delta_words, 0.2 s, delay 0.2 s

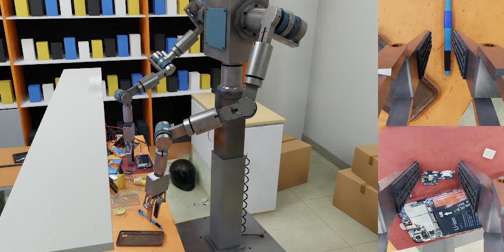R -313 848 1759, 1 100 0, 8 0 100, 46. L -144 822 1215, -16 97 19, 74 -1 67, 24. Base. Camera 863, 0 34 94, 100 0 0

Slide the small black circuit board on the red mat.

R left 3 up 1 near 1 tipaway 0 close 21 L right 0 close 1 B500500500
